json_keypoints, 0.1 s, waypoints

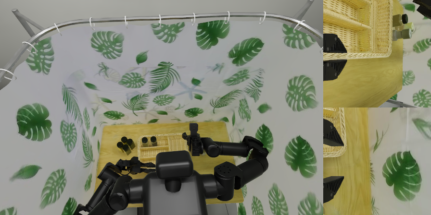R 374 -177 175, 65 -5 -76, -8 -100 0, 61. L 182 90 75, 0 -87 -50, -100 0 0, 13. Camera -104 44 1245, 56 -3 -83, -7 -100 -2
{"right": {"points": [296.1, -171.4, 266.4, 376.8, -137.2, 175.1, 370.2, -217.7, 174.8]}, "left": {"points": [181.6, 194.5, 135.0, 165.7, 90.3, 75.3, 198.6, 90.4, 75.4]}}

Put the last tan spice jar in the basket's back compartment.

{"right": {"points": [265.9, -217.8, 252.0, 346.2, -189.8, 157.8, 331.9, -270.9, 157.6]}, "left": {"points": [180.7, 194.6, 134.8, 168.0, 90.4, 75.2, 194.2, 90.4, 75.3]}}
